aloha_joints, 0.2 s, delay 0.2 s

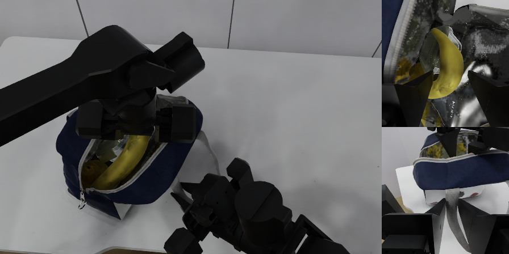R joints 54 69 20 28 0 -1, 209 -17 131, 55 76 -35, 82 -58 2, 16. L joints -45 112 107 -79 -15 -48, 306 63 156, 25 12 -96, 7 -99 -11, 56. Camera -32 -49 673, 57 3 -82, 6 -100 0
[-0.789, 1.946, 1.860, -1.386, -0.268, -0.833, 0.65, 0.942, 1.207, 0.355, 0.493, -0.007, -0.017, 0.18]

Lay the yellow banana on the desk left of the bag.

[-0.782, 1.943, 1.824, -1.353, -0.263, -0.815, 0.65, 0.946, 1.207, 0.359, 0.489, -0.007, -0.021, 0.00]
